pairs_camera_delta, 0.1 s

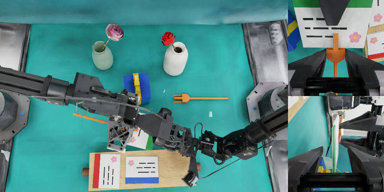R 16 105 690, -97 -18 18, -10 -36 -93, 43. L -53 89 690, -1 32 95, -25 92 -32, 29. Camera 827, 2 -33 -94

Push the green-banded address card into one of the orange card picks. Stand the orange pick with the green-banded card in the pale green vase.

R: position x=+12 y=+3 z=+0 rotation rx=-0.1 ry=+0.1 rz=+0.0 grip=+1 | L: position x=-2 y=+0 z=+1 rotation rx=+0.1 ry=-0.3 rz=+0.0 grip=-11
